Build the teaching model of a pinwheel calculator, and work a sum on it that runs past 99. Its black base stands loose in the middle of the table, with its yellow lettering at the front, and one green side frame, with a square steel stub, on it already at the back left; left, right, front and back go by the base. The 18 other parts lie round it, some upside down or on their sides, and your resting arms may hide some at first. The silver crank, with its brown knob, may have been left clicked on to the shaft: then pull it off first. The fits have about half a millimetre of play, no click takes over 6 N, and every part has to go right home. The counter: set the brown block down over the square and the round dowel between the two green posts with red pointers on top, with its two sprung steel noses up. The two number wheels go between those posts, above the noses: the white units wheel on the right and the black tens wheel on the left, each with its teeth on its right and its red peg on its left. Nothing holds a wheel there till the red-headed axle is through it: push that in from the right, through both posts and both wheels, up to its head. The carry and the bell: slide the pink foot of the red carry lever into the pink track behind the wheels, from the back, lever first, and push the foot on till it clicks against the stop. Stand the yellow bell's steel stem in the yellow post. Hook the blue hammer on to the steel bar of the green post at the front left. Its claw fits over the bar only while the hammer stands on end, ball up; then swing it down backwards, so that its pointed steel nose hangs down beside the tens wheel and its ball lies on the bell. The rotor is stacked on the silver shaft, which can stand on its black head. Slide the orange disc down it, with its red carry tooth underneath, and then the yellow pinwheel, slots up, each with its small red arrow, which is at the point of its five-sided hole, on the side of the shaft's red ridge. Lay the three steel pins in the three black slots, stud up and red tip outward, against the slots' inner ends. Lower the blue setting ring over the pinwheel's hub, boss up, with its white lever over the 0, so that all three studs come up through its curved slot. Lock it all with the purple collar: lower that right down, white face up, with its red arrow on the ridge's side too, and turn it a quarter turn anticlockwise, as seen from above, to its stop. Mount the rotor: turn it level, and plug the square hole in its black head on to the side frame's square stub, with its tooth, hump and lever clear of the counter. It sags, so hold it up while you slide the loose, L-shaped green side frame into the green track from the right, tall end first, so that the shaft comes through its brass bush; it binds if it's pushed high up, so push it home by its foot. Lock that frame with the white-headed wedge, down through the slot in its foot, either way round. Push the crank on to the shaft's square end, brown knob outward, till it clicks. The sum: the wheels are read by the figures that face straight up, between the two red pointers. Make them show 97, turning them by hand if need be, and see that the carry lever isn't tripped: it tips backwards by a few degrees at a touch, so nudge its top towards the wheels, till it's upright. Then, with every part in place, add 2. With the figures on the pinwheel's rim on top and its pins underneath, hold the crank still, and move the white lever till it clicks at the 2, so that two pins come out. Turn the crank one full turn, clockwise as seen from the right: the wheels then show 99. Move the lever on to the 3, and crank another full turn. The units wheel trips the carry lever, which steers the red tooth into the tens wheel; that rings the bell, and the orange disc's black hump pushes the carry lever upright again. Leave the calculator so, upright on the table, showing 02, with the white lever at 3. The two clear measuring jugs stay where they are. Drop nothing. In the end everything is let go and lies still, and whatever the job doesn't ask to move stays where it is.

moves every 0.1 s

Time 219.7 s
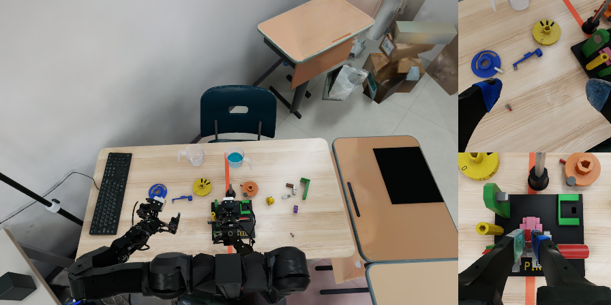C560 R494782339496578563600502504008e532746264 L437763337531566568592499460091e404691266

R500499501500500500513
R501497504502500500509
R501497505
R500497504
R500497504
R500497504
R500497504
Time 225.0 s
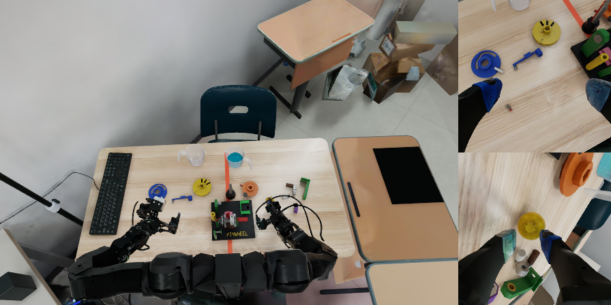C560 R541804354483568572464428559026e571732282 L437763337531566568592499460091e404691266

R499505506
R500505506
R500505505
R500504505
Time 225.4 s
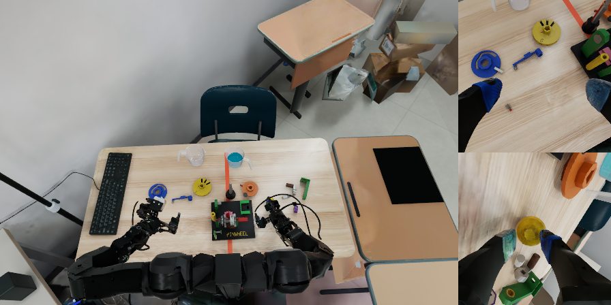C560 R540806356483568572464428559026e569734284 L437763337531566568592499460091e404691266

R500502503
hold
R501500500501500499474
R500500500501499500474
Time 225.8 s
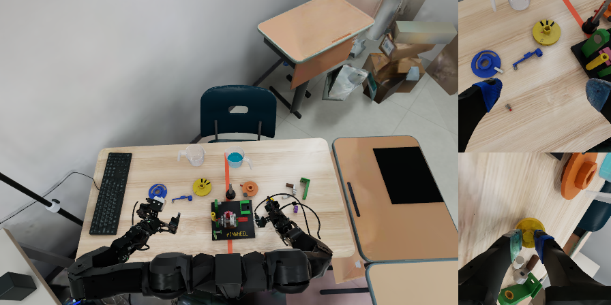C560 R540807357483567572463428559013e568734285 L437763337531566568592499460091e404691266

R500500499500500500488
R501500499499500499490
R501500499500500500490
R501501500500500500490
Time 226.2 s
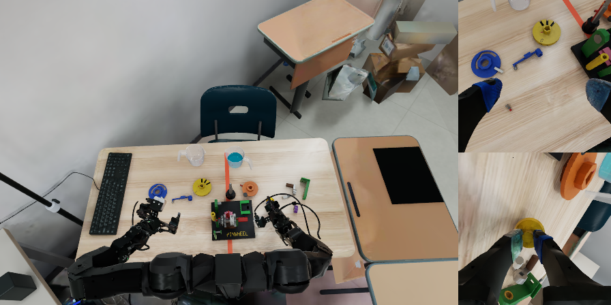C560 R540807357483567572463428559011e568734284 L437763337531566568592499460091e404691266

R500500500
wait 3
R499488500
R499476500499501501490
R491468499496506506490
R484467496493510509490
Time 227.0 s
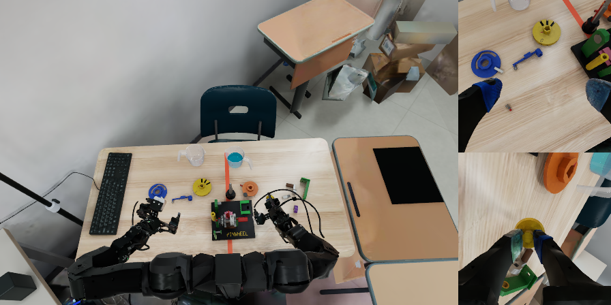C560 R538798357485570569470430564011e572731283 L437763337531566568592499460091e404691266

R473467494492510511490
R470467494492510512490
R469469493492510511490
R467471492491510511490
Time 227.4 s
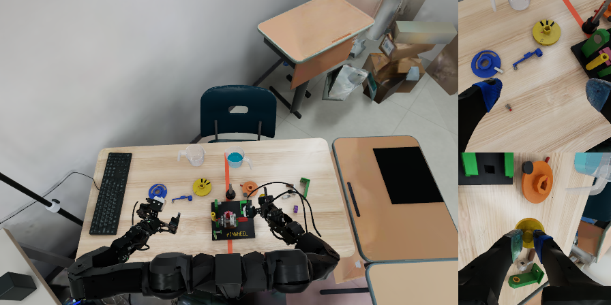C560 R528786354485577562492436577011e571732282 L437763337531566568592499460091e404691266

R462473491491511512490
R463473492492511512490
R463477491492510512490e482509510
R466480491493509510490e483506514
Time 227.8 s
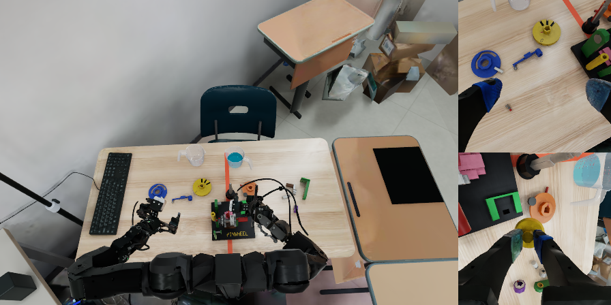C560 R515779349482582554513448584011e564737284 L437763337531566568592499460091e404691266

R476485496496506506490
R473486496495507508490
R471487493493510509490
R474487496496507508490e485503510
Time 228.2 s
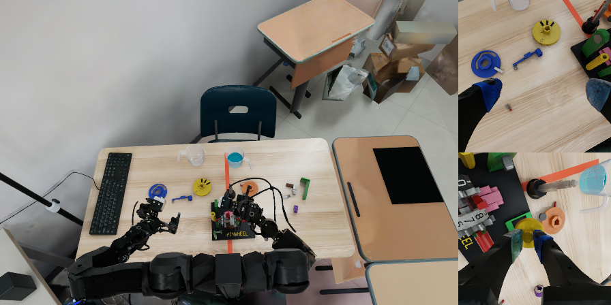C560 R502773346478585548529459586011e554741287 L437763337531566568592499460091e404691266

R475489496495507508490e484502511
R472491493492510508490
R476493494494506507490
R478495496495507507490
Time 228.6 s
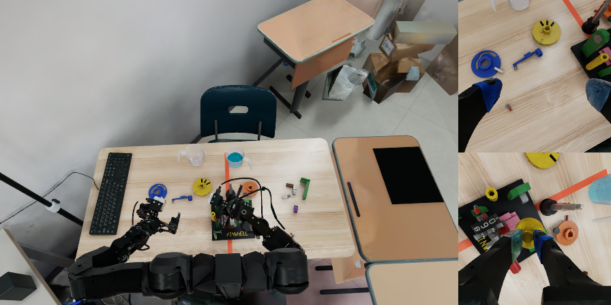C560 R492770343474587543541470586011e547742290 L437763337531566568592499460091e404691266

R476498494492511508490
R467499492490511512490
R472502493490511511490e486499506
R485504496494508506490e499497509
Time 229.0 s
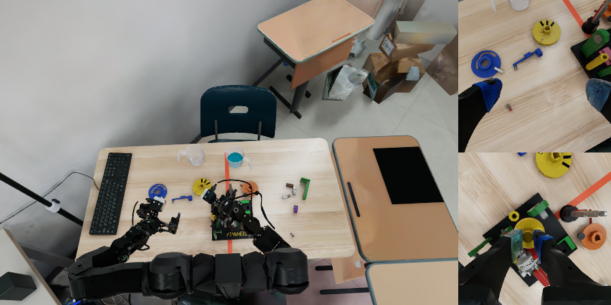C560 R482770341468587537558487581011e539743291 L437763337531566568592499460091e404691266

R487504498496506505490
R487507497494507506490
R487508496494507507490
R491503498496504505490e504497507
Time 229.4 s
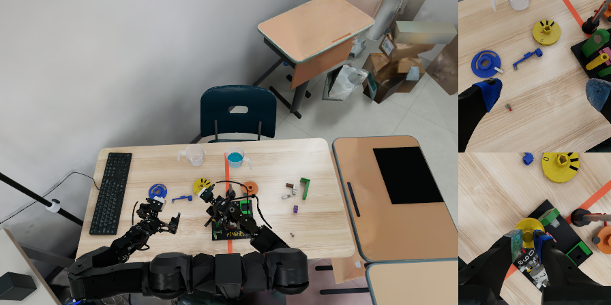C560 R477772340464587534565497576011e538743292 L437763337531566568592499460091e404691266

R497506499497503502490e509495510
R500507502
R500509501500502500490
R499508500499501501490
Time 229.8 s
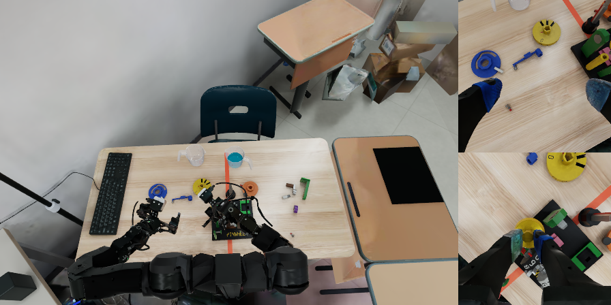C560 R475775340463587533566499575011e539742293 L437763337531566568592499460091e404691266

R499507500499501501490e506497505
R499508500499502501490e506497506
R501506501
R501502503
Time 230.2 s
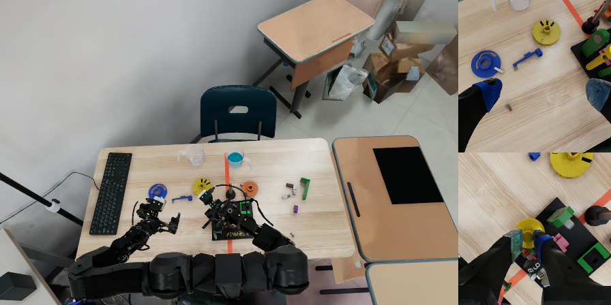C560 R475778339463587532567501574011e541742294 L437763337531566568592499460091e404691266

R500500503
R500499502
R500499502
R500499502
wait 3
R501501500
